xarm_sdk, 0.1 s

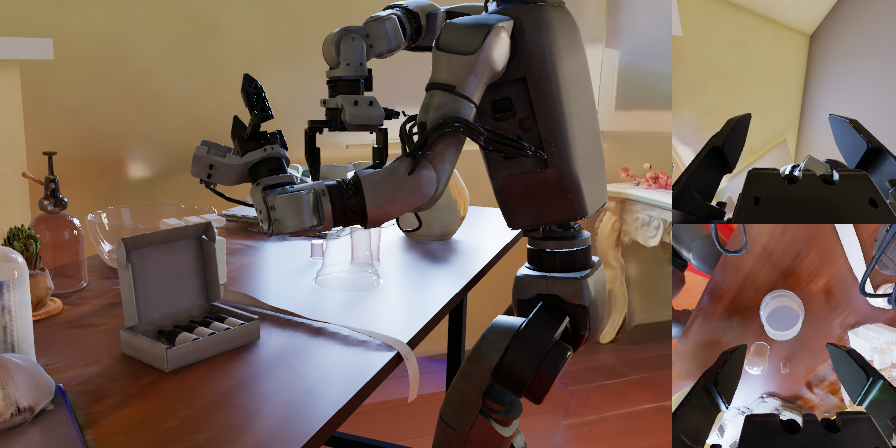R 174 154 151, -6 7 -100, 66 75 1, 81. L 275 251 254, 60 -30 74, -60 45 66, 81. Camera -380 1044 308, 53 -82 -21, -84 -54 1
right.set_servo_cartesian([173.7, 154.3, 151.3, 179.4, -5.1, 138.4])
right.set_gripper_position(843)
left.set_servo_cartesian([275.1, 250.9, 253.7, 41.6, 5.1, 57.3])
left.set_gripper_position(837)

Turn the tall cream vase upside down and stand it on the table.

right.set_servo_cartesian([172.9, 154.6, 153.3, 180.2, -6.0, 138.0])
right.set_gripper_position(850)
left.set_servo_cartesian([275.0, 251.0, 253.9, 41.6, 5.1, 57.3])
left.set_gripper_position(850)
